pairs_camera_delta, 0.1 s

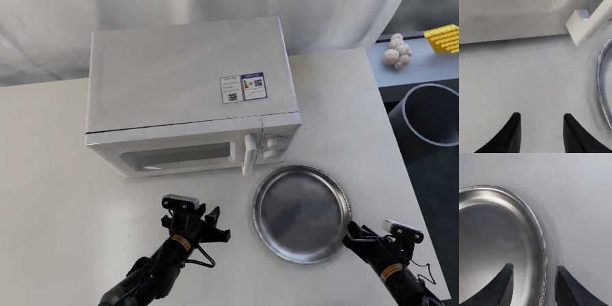R 310 182 703, -13 -43 90, 89 35 29, 31. L -49 139 705, 40 -36 84, 92 12 -38, 31. Camera 785, 0 -34 -94

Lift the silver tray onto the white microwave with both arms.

R: position x=+8 y=+2 z=+6 rotation rx=-0.8 ry=-2.4 rz=+0.5 grip=-1 | L: position x=+65 y=-14 z=+23 rotation rx=-1.3 ry=+4.0 rz=-0.4 grip=-1
